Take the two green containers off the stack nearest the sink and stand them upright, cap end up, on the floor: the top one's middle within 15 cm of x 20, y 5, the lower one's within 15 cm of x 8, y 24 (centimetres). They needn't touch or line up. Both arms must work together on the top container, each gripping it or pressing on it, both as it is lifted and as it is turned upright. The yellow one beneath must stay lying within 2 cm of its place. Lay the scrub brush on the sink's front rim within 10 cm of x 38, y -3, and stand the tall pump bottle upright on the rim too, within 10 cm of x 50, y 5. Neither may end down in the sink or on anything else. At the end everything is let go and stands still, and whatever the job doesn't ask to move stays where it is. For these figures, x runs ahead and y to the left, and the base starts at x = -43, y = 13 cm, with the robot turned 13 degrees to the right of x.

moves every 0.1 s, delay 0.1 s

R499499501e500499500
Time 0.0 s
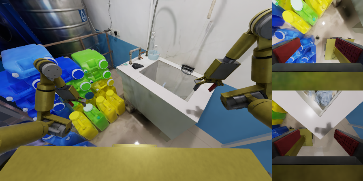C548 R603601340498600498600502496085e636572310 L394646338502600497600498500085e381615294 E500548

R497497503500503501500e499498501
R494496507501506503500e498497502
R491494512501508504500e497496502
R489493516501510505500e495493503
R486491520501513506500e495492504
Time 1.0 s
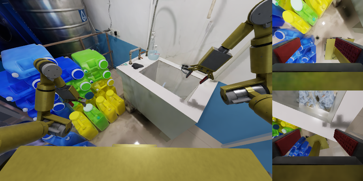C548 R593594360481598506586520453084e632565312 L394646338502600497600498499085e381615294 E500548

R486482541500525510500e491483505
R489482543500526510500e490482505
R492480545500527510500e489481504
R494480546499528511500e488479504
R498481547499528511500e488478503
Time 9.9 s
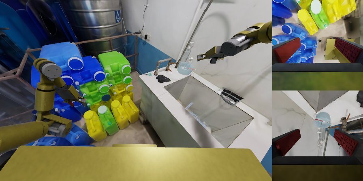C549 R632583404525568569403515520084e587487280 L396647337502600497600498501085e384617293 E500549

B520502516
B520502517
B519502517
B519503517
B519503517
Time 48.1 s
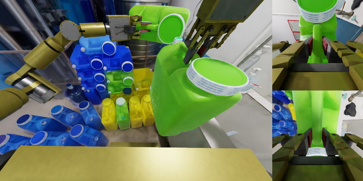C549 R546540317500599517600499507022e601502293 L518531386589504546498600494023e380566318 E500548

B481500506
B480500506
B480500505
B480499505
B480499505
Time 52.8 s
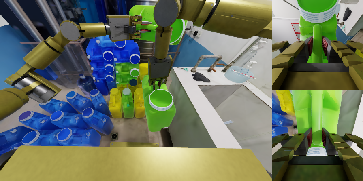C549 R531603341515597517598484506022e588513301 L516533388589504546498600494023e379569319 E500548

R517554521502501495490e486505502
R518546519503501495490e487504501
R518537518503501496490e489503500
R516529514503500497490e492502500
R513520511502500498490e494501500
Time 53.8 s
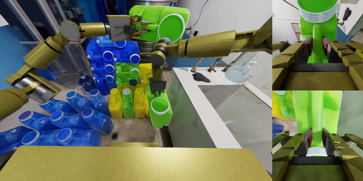C549 R541633353523595523597476502022e580516302 L516533388589504546498600494023e379569319 E500548

hold
R500505500499500500490e499502502
R502522501497501502490e499510507
R504544503495503504490e501521514
R507563503493503505490e501532520
R511579502492503506490e501541522
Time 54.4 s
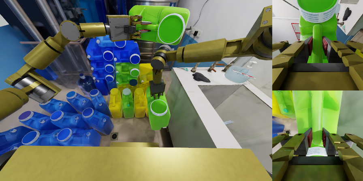C549 R542646354519597517598480501022e580523306 L516533388589504546498600494023e379569319 E500548

R514591500493504506490e500549522
R518597499494504506490e500556520
R523600498496503505490e500560516
R525599495499501504490e499563511
R522594493501499504490e498562506
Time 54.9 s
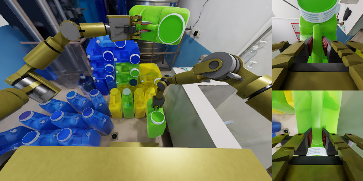C549 R549691355509599507600491497022e580548315 L516533388589504546498600494023e379569319 E500548

R519586490502498503490e497560500
R519575489503496502490e497555496
R512563488504495502490e497548493
R506550487503496502490e497540492
R503536489502496502490e497529493
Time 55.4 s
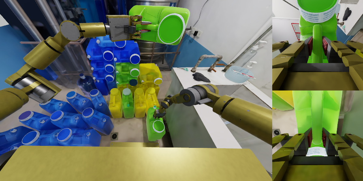C549 R559736352502599514600498503022e579579315 L516533388589504546498600494023e379569319 E500548

R501520493e498516495
R501507497e499506498
hold
hold
hold
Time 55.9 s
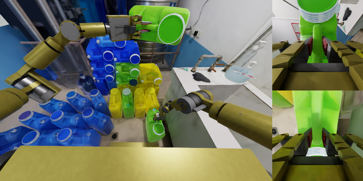C549 R559744349500599515600499506022e578587313 L516533388589504546498600494023e379569319 E500548

hold
R500500500
R499502500
R500502500
R500502499
hold
R500501500e510503501
R500502500e512504500
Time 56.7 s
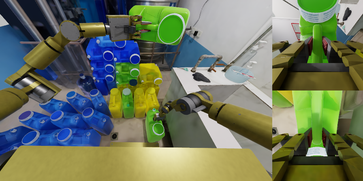C549 R559745349500599516600499506022e578588313 L516533388589504546498600494023e379569319 E500548

R498501500
R500501500
R500502500
hold
R500502499e509504500
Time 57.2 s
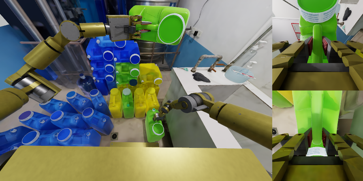C549 R558745350500599516600499506022e581590313 L516533388589504546498600494023e379569319 E500548

R501502500e510505499
R500500500
R500500500500500500490
R501498496
R501498499
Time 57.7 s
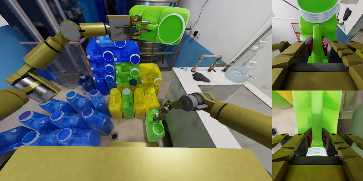C549 R559745350500599516600499506022e582590313 L516533388589504546498600494023e379569319 E500548

R500500499
hold
hold
hold
hold
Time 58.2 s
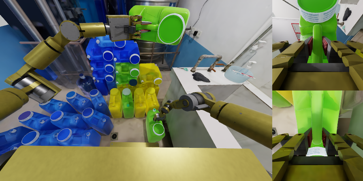C549 R560745349501599515600498505022e582590313 L516533388589504546498600494023e379569319 E500548

R500500500500500500537
R500499501500500500537
R500499500500500500534
R500500500500500500515
hold
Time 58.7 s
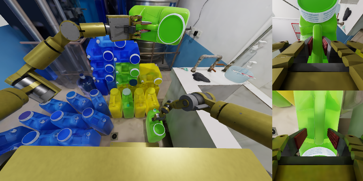C549 R560745349501599515600498506057e582589313 L516533388589504546498600494023e379569319 E500548

hold
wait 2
R500481497
R500463494
R501453494
R501448497
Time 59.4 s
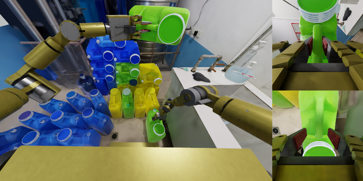C549 R560735347501599515600498506058e580578315 L516533388589504546498600494023e379569319 E500548

R501446500
R499445504e508448501
R499446505e513451499
R498448502
R499446503
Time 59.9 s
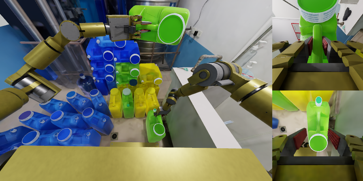C549 R559707347501599516600498506058e581550316 L516533388589504546498600494023e379569319 E500549

R500446503
R500447502
R500446504
R500451503e522466488
R499454504e523471488
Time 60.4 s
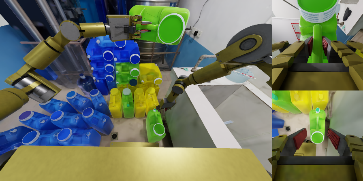C549 R560679347501599516600498506058e587527310 L516533388589504546498600494023e379569319 E500549

R497475502
R499493503
hold
hold
L499503500e500503500
L497511500497501501490e499505499
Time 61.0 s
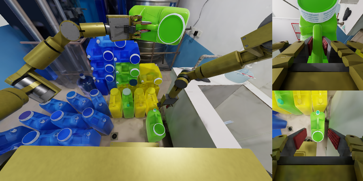C549 R559670348501599516600498506058e592520308 L516533388589504546499600494023e379569319 E500549

L494522501492501503490e499506499
L490532500489500505490e498508498
L487541498487500506490e497511497
L484549496484500507490e496513497
L479555492482501508490e495515496
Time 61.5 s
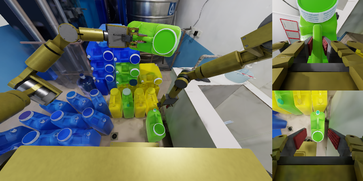C549 R559670348501599516600498506058e592520308 L511550387588520543490596476023e378574318 E500549

L475558487480501508490e494517495
L471561482478500509490e494518494
L467563478478500510490e495519493
L463562473478500510490e494519493
L460559467477499511490e494519492
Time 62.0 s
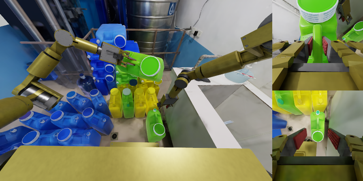C549 R559670348501599516600498506058e592520308 L495584377582551527473576441023e375583315 E500549

L458556464477499511490e495518492
L457551462478500511490e495518491
L456546459478499511490e495517491
L457539459480499510490e495516491
L459533461482499510490e495514491
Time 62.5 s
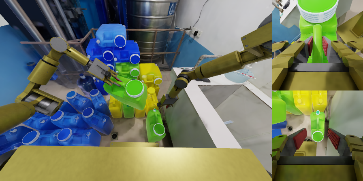C549 R559670348501599516600498506058e592520308 L471612356568574501461538416023e372592311 E500549

L463527464484499509490e496512492
L468520469486500507490e497511493
L473515474489500506490e498508495
L481511481492499505490e498506496
L489506489495499503490e499503498
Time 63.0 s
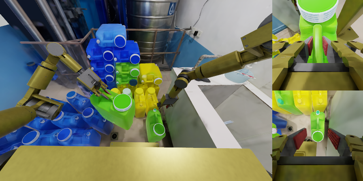C549 R559670348501599516600498506058e592520308 L453624339556581482457510410023e370598307 E500549

L496502496e500501499
hold
hold
hold
hold
hold
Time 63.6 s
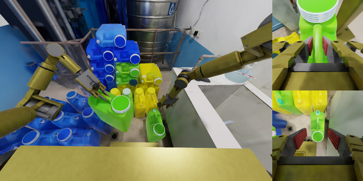C549 R559670348501599516600498506058e592520308 L451625337555581480457507410023e370599306 E500549

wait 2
L502502501500499500490e500501499
L508508505499497499490e502505498
L515518511498494498490e504510496
L521528516497492497490e505515493
L525538519496490496490e507519491
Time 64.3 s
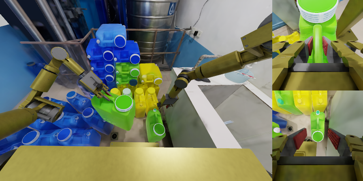C549 R559670348501599516600498506058e592520308 L456630341558579483464506407022e371602305 E500549

L528547521496488496490e509523488
L529556522496486497490e510525486
L528564521496485498490e511526484
L525572517496485499490e512528481
L522578512496486499490e513528479
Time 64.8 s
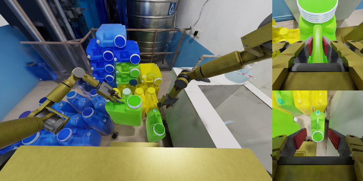C549 R559670348501599516600498506058e592520308 L471660355566575494490502401022e376615298 E500549

L520581507497486500490e513528477
L516582500498486501490e512527475
L513580494499487502490e512525473
L510578486499489503490e513523474
L509572482500490502490e512520474
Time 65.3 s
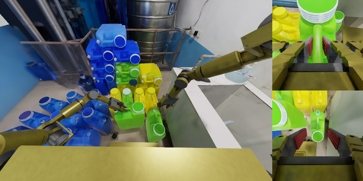C549 R559670348501599516600498506058e592520308 L480703358564576510516500401022e383629285 E500549

L507564479500492502490e511518475
L505556476500494503490e510515478
L505546477501495502490e508512480
L504535479501496501490e506510483
L503525484500497501490e505507487
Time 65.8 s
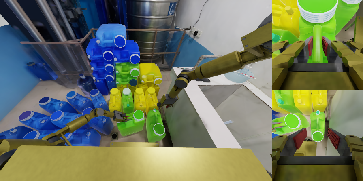C549 R559670348501599516600498506058e592520308 L483733348559578521530503405022e388637274 E500549

L502514490e504503493
L501504496e501501497
hold
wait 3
L500501500
L500502500
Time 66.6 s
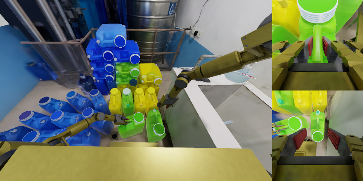C549 R559670348501599516600498506058e592520308 L483739344558579522532503405022e389639271 E500549

L500502500
L500502500
hold
L500501501
L500502501
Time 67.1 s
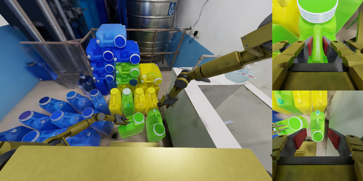C549 R559670348501599516600498506058e592520308 L483740344558579522532503405022e390639271 E500549

hold
L500502500
L500503500
L500502500
L500501500
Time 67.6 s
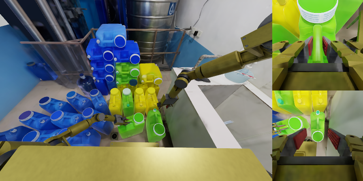C549 R559670348501599516600498506058e592520308 L483741344558579522532503405022e390639271 E500549

L500502500
L500502500
L500502500
L500502500
L500502500
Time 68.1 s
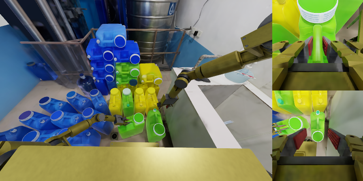C549 R559670348501599516600498506058e592520308 L483742344558579522532503405022e391639271 E500549

L500502500
L500502501
L500502500
L500502500
L500502500
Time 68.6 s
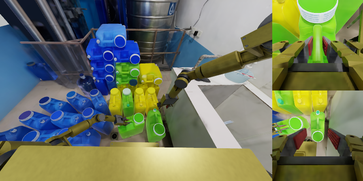C549 R559670348501599516600498506058e592520308 L483743344558579522532503405022e392639271 E500549

L500502500
L500502501
L500502500
L500500500
L500500500
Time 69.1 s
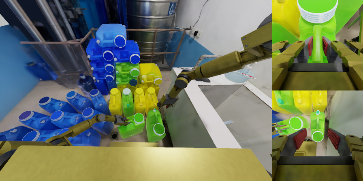C549 R559670348501599516600498506058e592520308 L484743345558578522532503405022e392639271 E500549

hold
hold
L500500500500500500537
L500500500500500500537
L500500500500500500534
L500500500500500500515
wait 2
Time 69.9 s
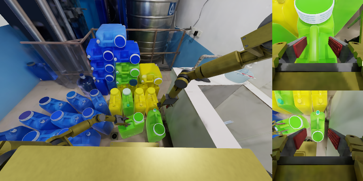C549 R559670348501599516600498506058e593519307 L484743345558578522532503405058e392639271 E500549

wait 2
R506483497 L495490498
R512466494 L490479496
R514457494 L488475494
R515453494 L488472495
R516452494 L491470497
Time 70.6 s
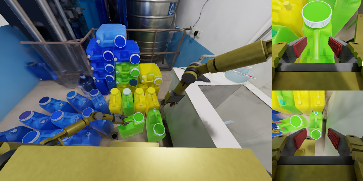C549 R565656345501599516600498506058e599510301 L480733345559578523533503406058e385639269 E500549

R515452494 L494468499
R514451495 L498465500
R515451495 L499465501
R515452494 L500465501
R515453494 L500466501
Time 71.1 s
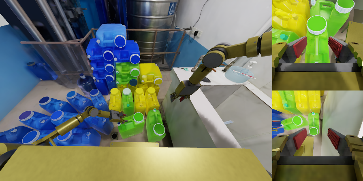C549 R573631340501599515600498506058e613496285 L478715343559578522533503406058e376637268 E500549

R515451495 L500465502
R514452494 L500466501
R514456494e524494475 L500468501
R512460495e523498479 L500471501
R506478498 L500484501
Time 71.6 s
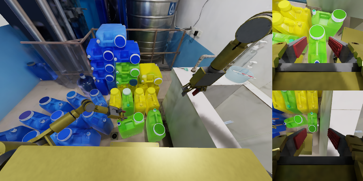C549 R581607335501599515600498506058e624490270 L478697343559578522532503405058e373635270 E500549

R501495501 L500496501
hold
hold
R505498501e501499497
R519492506503500498500e504497490
R537484512505501496500e509495480
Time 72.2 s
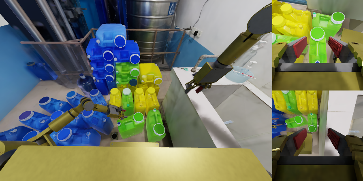C549 R584602336501599516600498506058e627489265 L478694343559577523532503405058e373635271 E500549

R555476514507502495500e513494472
R572469513508502493500e517494462
R584464508509502492500e519496455
R595461500509504492500e521499447
R603460489508504493500e522504443
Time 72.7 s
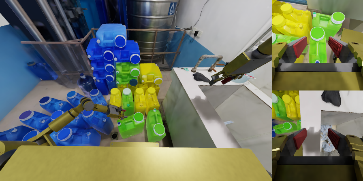C549 R620587341514595529599485503058e635487247 L478694343559578523532503405058e373635271 E500549

R607464477508504493500e523510439
R607472463506505494500e523516437
R602483451504505496500e522522439
R594496444503504497500e522529441
R584509439502503499500e520534445
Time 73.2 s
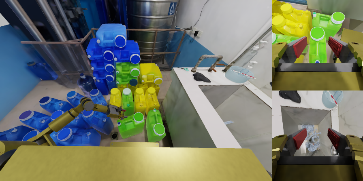C549 R676573322527589537596473495058e647495215 L478694343559578523532503405058e373635271 E500549

R572521438500501501500e518538450
R559532439499500502500e517540457
R546541445499499503500e514540463
R534544452498498504500e513540470
R523545460498497505500e512537478
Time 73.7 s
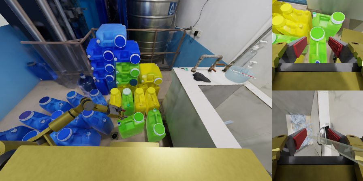C549 R707586293525590536597474497058e655513192 L478694343559578523532503405058e373635271 E500549

R515541469499496504500e509532482
R509535477499496503500e507526487
R505527484499497503500e505519493
R502515492e503511497
R500505497e501504499
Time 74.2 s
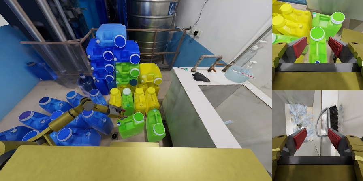C549 R715607277516592534598481505058e660528184 L478694343559578523532503405058e373635271 E500549

hold
hold
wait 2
R500506501500498500488
R500512502500497500488
R500514502500497500491
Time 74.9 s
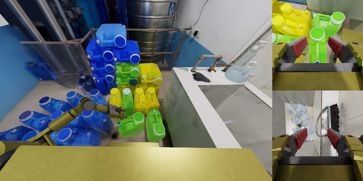C549 R716609277516592535598481506049e660530183 L478694343559578523532503405058e373635271 E500549

R499514502500496500500
R499508501
R500508502
R501512504
R501513504499499500500
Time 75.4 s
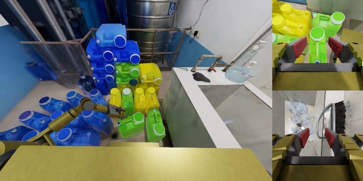C549 R716615278515592536598481510043e662534183 L478694343559578523532503405058e373635271 E500549

R501513504
R501510503
R501510503
R501512505
R501513505
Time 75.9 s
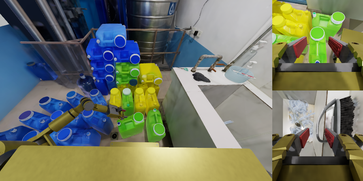C549 R716621279514593535597481511043e664536185 L478694343559578523532503405058e373635271 E500549

R501508503
R500502501500499501460
R500500500501499501460
R500500500501500500468
R500499500500501500487
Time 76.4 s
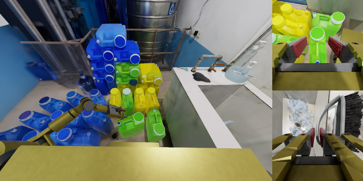C549 R717625281513593535597481512010e665538185 L478694343559578523532503405058e373635271 E500549

R500500500500500500494
R500500500500500500494
R500500500500500500494
R495486500
R490474499
R489468499
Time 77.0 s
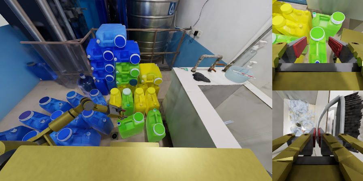C549 R715621280513593535598482512006e665537185 L478694343559578523532503405058e373635271 E500549

R489466499
R494480499
R499495500
hold
hold
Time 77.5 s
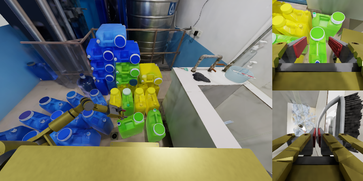C549 R712610280514592536597481512006e661530184 L478694343559578523532503405058e373635271 E500549

R501498501500501499495e500497501
R502490506500502498495e498490504
R503480512500504497495e497482509
R502471520501505495495e495474514
R498465529501505494495e493467519
R492461539502505494495e491462526
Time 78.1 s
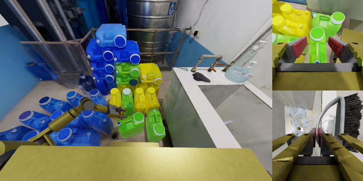C549 R712601287521591535597476505006e660522190 L478694343559578523532503405058e373635271 E500549

R483461549502504493495e489459534
R472465559502503494495e488459541
R459473567503501496495e486460549
R444484573503499498495e485463556
R430496575502497500495e484469562
